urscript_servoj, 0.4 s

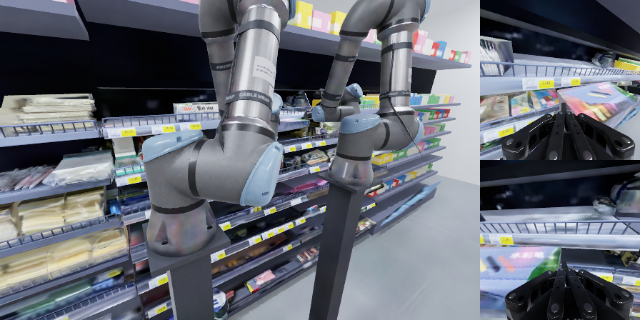R joints -115 -104 -144 33 120 -16, 448 -522 591, 85 15 -50, 14 -99 -6, 0. L joints -136 -121 -126 47 106 -18, 412 -189 598, 83 -45 -34, -40 -89 19, 0. Camera -396 392 732, 82 -47 -31, -50 -87 0
servoj([-2.0034, -1.8092, -2.5217, 0.5720, 2.0923, -0.2782]) # right
rq_move(255) # right
servoj([-2.3669, -2.1181, -2.2018, 0.8149, 1.8535, -0.3166]) # left
rq_move(255) # left

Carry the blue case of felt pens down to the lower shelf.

servoj([-1.9898, -1.9459, -2.5433, 0.7337, 2.0891, -0.2696]) # right
servoj([-2.3629, -2.2117, -2.2025, 0.9132, 1.8408, -0.3136]) # left
rq_move(254) # left
